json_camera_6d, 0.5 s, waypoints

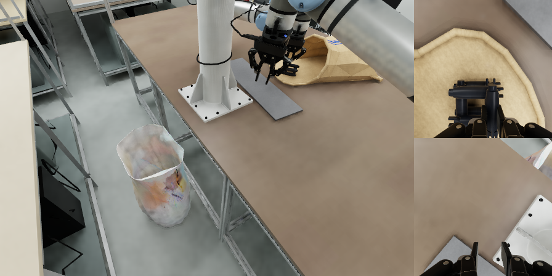R 190 -203 716, -8 64 77, -90 -37 22, 33. L 426 -394 1096, 1 66 75, -92 -28 26, 15. Camera 634, -2 -66 -75
{"right": {"position": [0.190, -0.203, 0.716], "rotation": [-0.422, 0.677, -0.604, -0.904, -0.370, 0.216], "gripper": 0.033}, "left": {"position": [0.426, -0.394, 1.096], "rotation": [-0.387, 0.700, -0.601, -0.922, -0.284, 0.263], "gripper": 0.015}}

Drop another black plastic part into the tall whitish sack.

{"right": {"position": [0.190, -0.203, 0.716], "rotation": [-0.421, 0.677, -0.603, -0.904, -0.369, 0.216], "gripper": 0.033}, "left": {"position": [0.424, -0.405, 1.081], "rotation": [-0.388, 0.699, -0.601, -0.922, -0.284, 0.264], "gripper": 0.000}}
